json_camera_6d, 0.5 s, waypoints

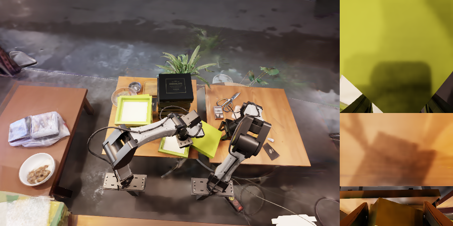R 281 122 1029, -51 50 70, 7 84 -54, 53. L 80 142 953, 23 43 87, 26 84 -48, 52. Camera 1000, 3 -50 -86
{"right": {"position": [0.281, 0.122, 1.029], "rotation": [0.860, 0.227, 0.458, 0.070, 0.836, -0.545], "gripper": 0.053}, "left": {"position": [0.080, 0.142, 0.953], "rotation": [0.936, -0.343, -0.082, 0.265, 0.836, -0.481], "gripper": 0.052}}

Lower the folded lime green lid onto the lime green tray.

{"right": {"position": [0.153, 0.089, 1.042], "rotation": [0.826, 0.057, 0.561, 0.292, 0.808, -0.512], "gripper": 0.052}, "left": {"position": [-0.024, 0.156, 0.959], "rotation": [0.837, -0.545, 0.041, 0.508, 0.747, -0.428], "gripper": 0.052}}
